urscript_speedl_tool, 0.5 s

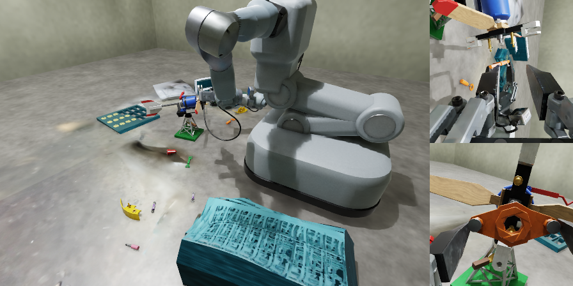R -1 519 1300, -100 -1 -7, -7 -27 96, 83. L -25 420 1101, -25 36 90, -1 -93 37, 26. Camera 770, 0 54 84, 100 -1 0

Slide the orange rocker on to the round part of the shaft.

speedl(in_tool([0.013, 0.008, 0.042, -0.12, 0.07, 0.07]), a=5) # right
rq_move(149) # right
speedl(in_tool([0.000, 0.000, 0.000, 0.00, 0.00, 0.00]), a=5) # left
rq_move(189) # left
